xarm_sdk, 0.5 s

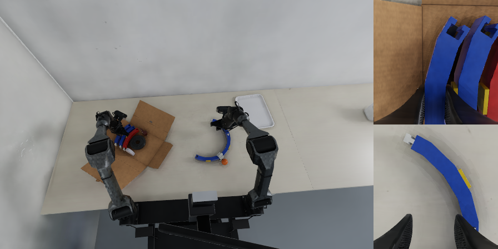R 414 -212 77, 14 12 -98, 4 -99 -12, 44. L 450 389 32, 11 -7 -99, -55 -83 0, 18. Camera -99 27 1070, 49 -3 -87, -7 -100 0
right.set_servo_cartesian([414.2, -212.5, 77.0, -173.0, -8.0, 1.1])
right.set_gripper_position(374)
left.set_servo_cartesian([449.5, 388.5, 31.6, -179.9, -7.6, -33.5])
left.set_gripper_position(152)

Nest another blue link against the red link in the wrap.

right.set_servo_cartesian([446.6, -248.4, 75.8, -179.4, -10.0, 24.8])
right.set_gripper_position(381)
left.set_servo_cartesian([450.4, 386.1, 29.2, -180.2, -8.0, -33.4])
left.set_gripper_position(280)
